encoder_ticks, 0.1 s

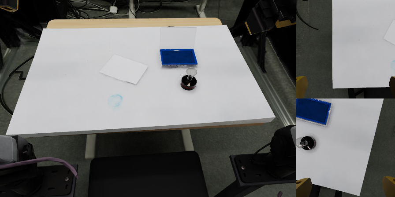R joints 0 76 81 -73 -6 -15, 286 -292 243, 39 11 -91, 27 -96 0, 81. L joints 13 77 97 -84 7 11, 275 353 305, 45 -2 -89, 0 -100 2, 94. Camera -157 55 549, 59 -7 -80, -7 -100 4
2043,2907,2974,1218,1978,1880,81,2200,2926,3156,1091,2132,2177,94

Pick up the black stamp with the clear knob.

2106,2900,2903,1280,1961,1850,78,2200,2926,3156,1091,2132,2177,94
